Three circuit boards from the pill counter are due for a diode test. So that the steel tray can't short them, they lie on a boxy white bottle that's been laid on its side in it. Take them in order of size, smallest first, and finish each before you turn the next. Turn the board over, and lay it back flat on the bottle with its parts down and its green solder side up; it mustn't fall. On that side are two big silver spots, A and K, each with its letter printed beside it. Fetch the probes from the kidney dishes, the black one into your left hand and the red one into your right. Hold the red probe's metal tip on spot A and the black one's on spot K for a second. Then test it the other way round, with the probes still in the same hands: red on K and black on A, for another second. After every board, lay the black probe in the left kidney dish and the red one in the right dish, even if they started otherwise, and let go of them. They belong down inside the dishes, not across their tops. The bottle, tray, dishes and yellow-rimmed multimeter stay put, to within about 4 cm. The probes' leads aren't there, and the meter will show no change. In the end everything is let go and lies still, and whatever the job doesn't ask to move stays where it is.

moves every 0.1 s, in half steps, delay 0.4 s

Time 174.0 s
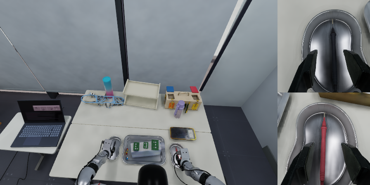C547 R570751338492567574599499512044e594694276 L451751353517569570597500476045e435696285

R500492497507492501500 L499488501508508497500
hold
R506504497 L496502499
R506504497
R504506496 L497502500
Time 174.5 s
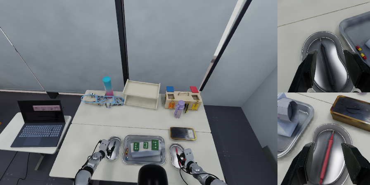C547 R567742338471553580594501534044e594686272 L454742353538553575589498455045e434691281

R504504496 L497502500
R503502497
hold
hold
hold
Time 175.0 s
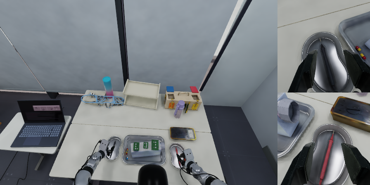C547 R568742337471553580594501533044e594686272 L453742353538554575590499455045e434691281

hold
hold
hold
hold
hold
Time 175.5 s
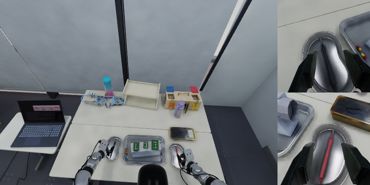C547 R568742337471553580594501533044e594686272 L453742353538554575590498456045e434691281

hold
hold
hold
hold
hold
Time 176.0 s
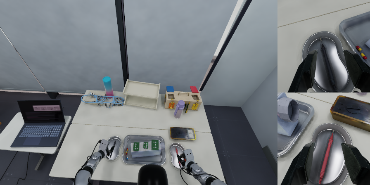C547 R568742337471553580594501533044e594686272 L453742353538554575590498455045e434691281

done
